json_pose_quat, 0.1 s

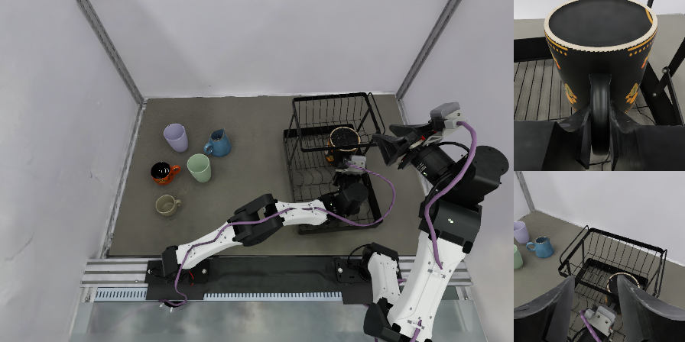R 226 -255 438, 87 49 1, 49 -87 1, 43. L 338 -252 109, 100 -9 -2, -8 -100 0, 13. Camera -154 20 962, 48 3 -88, 0 -100 -3
{"right": {"position": [0.226, -0.255, 0.438], "rotation": [0.176, -0.679, -0.184, -0.688], "gripper": 0.043}, "left": {"position": [0.338, -0.252, 0.109], "rotation": [0.030, 0.714, -0.030, 0.699], "gripper": 0.013}}

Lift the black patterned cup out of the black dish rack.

{"right": {"gripper": 0.044}, "left": {"position": [0.337, -0.254, 0.109], "rotation": [0.033, 0.714, -0.032, 0.699], "gripper": 0.000}}
